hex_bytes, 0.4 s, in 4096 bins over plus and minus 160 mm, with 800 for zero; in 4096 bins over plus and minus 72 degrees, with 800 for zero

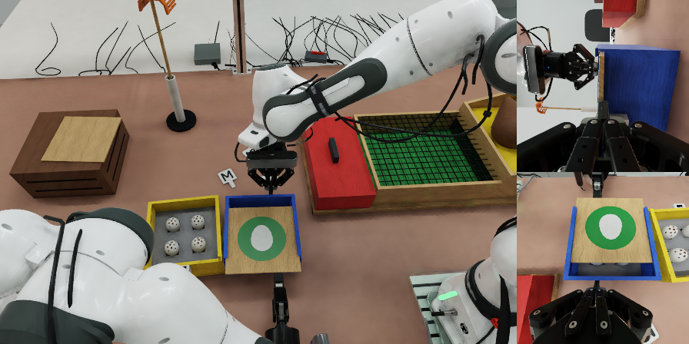R 32 785 514, 1 93 -38, -100 0 -2, 0. L 45 781 270, -2 1 100, 2 100 -1, 0. Camera 869, 0 80 60, 100 0 0

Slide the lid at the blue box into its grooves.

800800800800800800FF58028058D27FA7FF802FF5
